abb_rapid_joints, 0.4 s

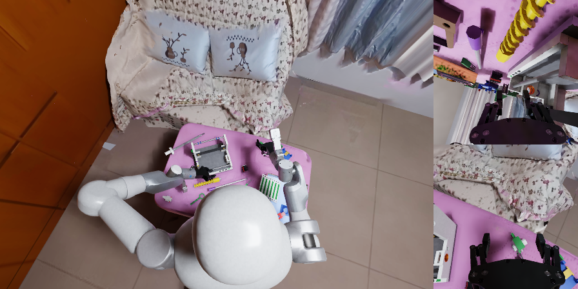R joints -6 20 -2 -126 26 62 -10, 466 -236 227, 82 9 -57, 12 -99 1, 69. L joints -82 48 130 -101 100 -5 11, 348 58 88, 14 -71 -69, 88 41 -25, 30. Camera 46 33 1262, 37 -1 -93, -7 -100 -2
T_ROB_R: MoveAbsJ [-6.3,19.8,-1.8,-126.0,26.4,61.9,-10.4], vmax, fine, tool0;
T_ROB_R: g_MoveTo 69.4;
T_ROB_L: MoveAbsJ [-81.8,47.8,129.6,-101.5,100.0,-4.7,10.6], vmax, fine, tool0;
T_ROB_L: g_MoveTo 30.2;

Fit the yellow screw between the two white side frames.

T_ROB_L: MoveAbsJ [-84.5,44.4,128.6,-105.0,107.3,-14.6,7.3], vmax, fine, tool0;
T_ROB_L: g_MoveTo 29.7;
